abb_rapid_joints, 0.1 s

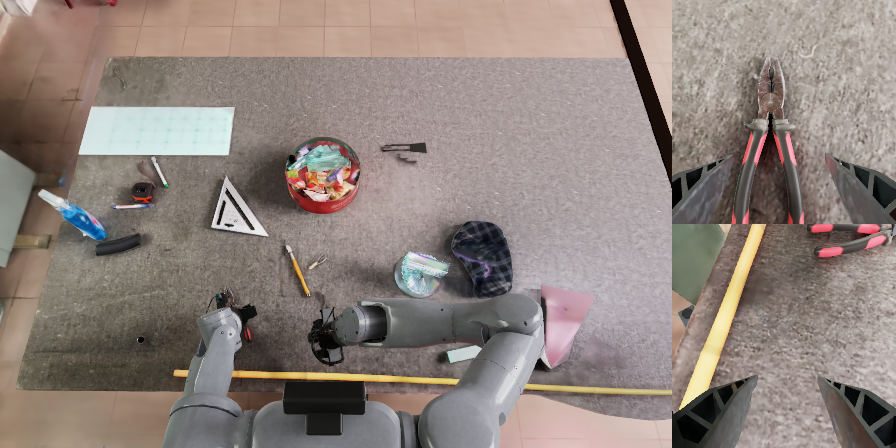R joints -29 -50 -19 -116 36 35 15, 207 49 67, -6 52 -85, 98 18 4, 43. L joints 117 -70 -91 -124 -79 56 67, 281 274 46, 33 13 -94, 36 -93 0, 67. Camera 62 -18 1253, 38 1 -92, 1 -100 -1
T_ROB_R: MoveAbsJ [-28.9,-49.7,-18.8,-115.6,35.7,35.1,14.7], vmax, fine, tool0;
T_ROB_R: g_MoveTo 42.9;
T_ROB_L: MoveAbsJ [117.2,-69.7,-91.1,-123.6,-78.9,56.2,67.2], vmax, fine, tool0;
T_ROB_L: g_MoveTo 67.0;

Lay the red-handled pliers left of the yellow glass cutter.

T_ROB_R: MoveAbsJ [-38.4,-43.6,-19.9,-124.7,36.6,36.5,1.3], vmax, fine, tool0;
T_ROB_R: g_MoveTo 44.2;
T_ROB_L: MoveAbsJ [116.4,-70.5,-90.5,-123.2,-79.4,56.2,69.0], vmax, fine, tool0;
T_ROB_L: g_MoveTo 66.2;
